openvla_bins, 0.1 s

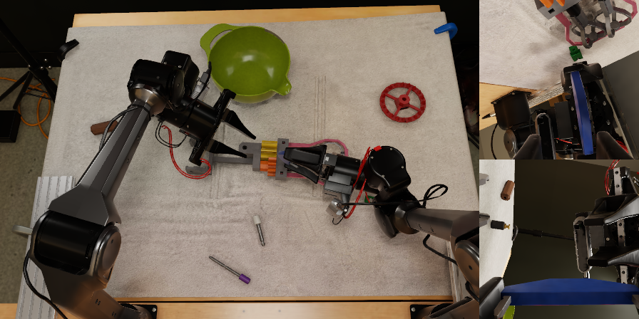R 97 -1 878, -96 -23 16, -11 -20 -97, 77. L 8 -28 860, 81 42 40, 45 -89 3, 31. Camera 968, -7 -37 -93

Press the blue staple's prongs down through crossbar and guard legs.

127 129 127 131 127 125 92 128 128 128 126 127 127 81
